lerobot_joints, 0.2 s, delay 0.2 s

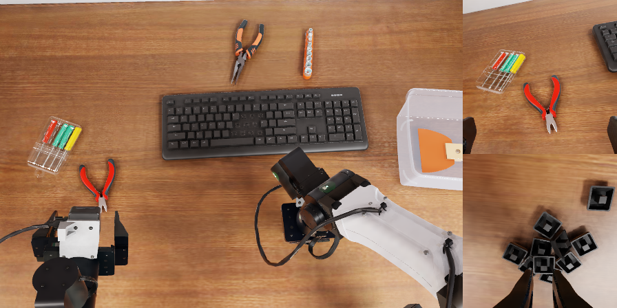R joints 34 88 45 -44 1 30, 206 -114 40, 5 2 -100, 5 -100 -2, 15. L joints -1 1 9 -32 -5 9, 214 263 134, 90 9 -43, 1 -98 -18, 94. Camera 27 35 897, 36 -2 -93, -3 -100 1
{"right_j1.pos": 34.1, "right_j2.pos": 87.8, "right_j3.pos": 45.3, "right_j4.pos": -44.5, "right_j5.pos": 1.1, "right_j6.pos": 30.4, "right_grip.pos": 16, "left_j1.pos": -0.5, "left_j2.pos": 0.9, "left_j3.pos": 8.9, "left_j4.pos": -31.8, "left_j5.pos": -5.1, "left_j6.pos": 9.4, "left_grip.pos": 100}

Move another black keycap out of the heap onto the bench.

{"right_j1.pos": 34.0, "right_j2.pos": 90.5, "right_j3.pos": 44.8, "right_j4.pos": -43.1, "right_j5.pos": 1.0, "right_j6.pos": 29.7, "right_grip.pos": 16, "left_j1.pos": -0.5, "left_j2.pos": 0.9, "left_j3.pos": 8.9, "left_j4.pos": -31.8, "left_j5.pos": -5.1, "left_j6.pos": 9.4, "left_grip.pos": 100}
